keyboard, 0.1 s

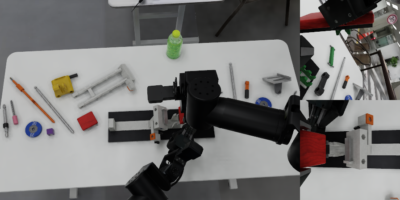R 121 940 336, 2 100 0, -5 0 100, 64. L 148 1016 310, 43 24 87, 80 34 -49, 0. Camera 1107, 0 93 37, 100 0 0

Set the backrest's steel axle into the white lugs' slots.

R> a2 f2 x41 L> r1
